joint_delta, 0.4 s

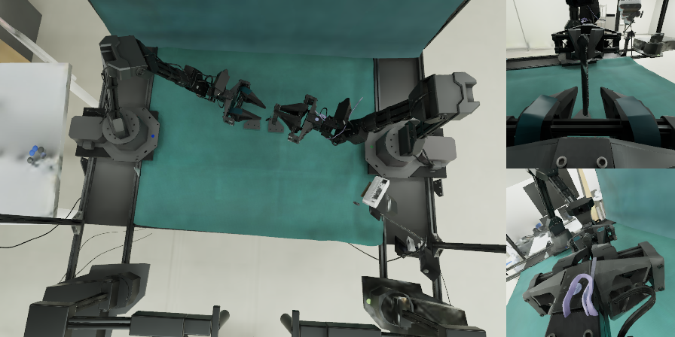R joints 2 6 57 24 -64 -8, 64 -48 171, 35 94 -2, 94 -35 -3, 7. L joints 28 22 43 51 -73 -20, 74 13 127, -33 -94 -1, -95 33 1, 35. Camera -313 13 1048, 21 1 -98, 6 -100 0

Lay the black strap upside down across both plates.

R500499500500501483493 L472525446489521490501
